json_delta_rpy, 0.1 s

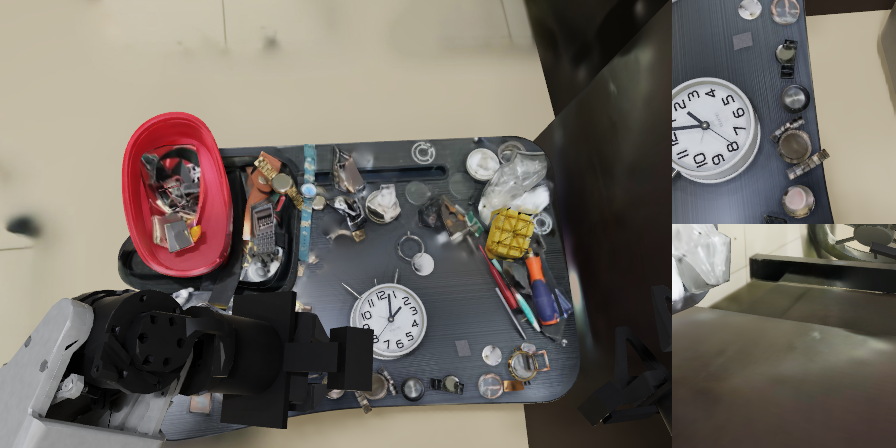R 440 -250 222, 93 -1 -37, 37 1 93, 89. L 425 112 281, -11 -66 -75, -99 17 0, 31. Camera 405 158 806, 28 -13 -95, -12 -99 10

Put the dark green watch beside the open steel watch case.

{"left": {"position": {"x": -0.1, "y": 0.5, "z": 0.0}, "rotation": {"roll": 0.1, "pitch": -0.2, "yaw": 0.1}, "grip": 0.36}}
